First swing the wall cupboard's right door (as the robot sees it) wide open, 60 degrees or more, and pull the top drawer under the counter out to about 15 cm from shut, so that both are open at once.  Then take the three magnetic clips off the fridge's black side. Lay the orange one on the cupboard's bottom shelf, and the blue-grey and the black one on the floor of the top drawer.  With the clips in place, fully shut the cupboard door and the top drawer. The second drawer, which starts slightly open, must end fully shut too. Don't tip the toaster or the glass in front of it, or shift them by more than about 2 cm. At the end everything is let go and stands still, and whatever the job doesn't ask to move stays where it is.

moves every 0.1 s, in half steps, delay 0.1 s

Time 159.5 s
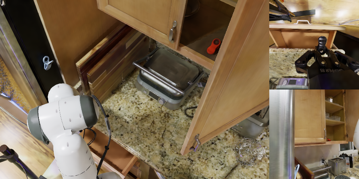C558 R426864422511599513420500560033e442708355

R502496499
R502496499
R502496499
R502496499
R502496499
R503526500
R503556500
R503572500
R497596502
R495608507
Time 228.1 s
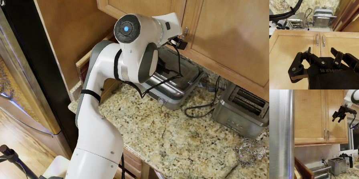C558 R530694425542571556420500559084e462696286

R502496503
hold
hold
hold
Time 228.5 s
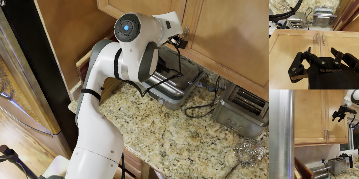C558 R530693426542571556420500560084e462696287

hold
hold
hold
hold
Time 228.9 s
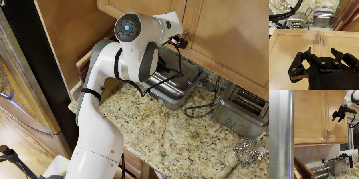C558 R531693426542571556420500560084e462696287

hold
hold
hold
hold
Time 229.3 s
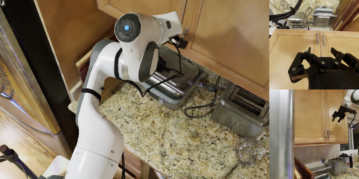C558 R531693426542571556420500560084e462696287

done
